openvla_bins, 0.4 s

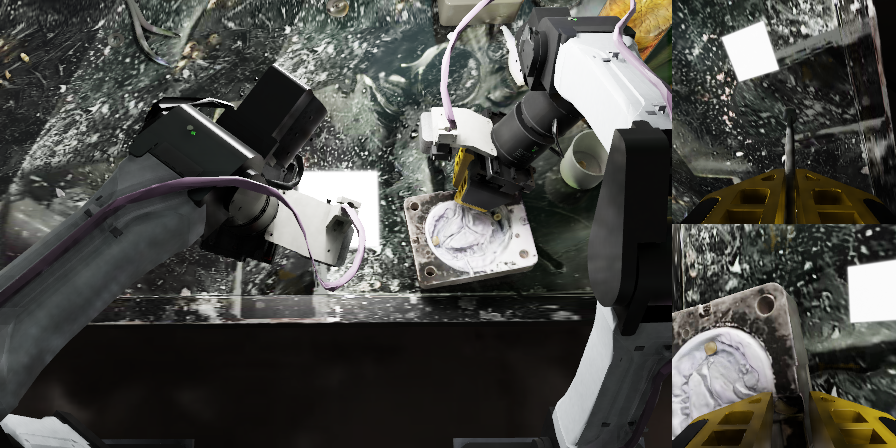R 152 -41 867, -46 50 74, 1 -83 56, 19. L -73 -1 760, 10 18 98, -28 95 -14, 5. Camera 861, 0 -32 -95

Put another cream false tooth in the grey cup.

128 128 128 129 128 128 35 128 128 128 128 128 128 0
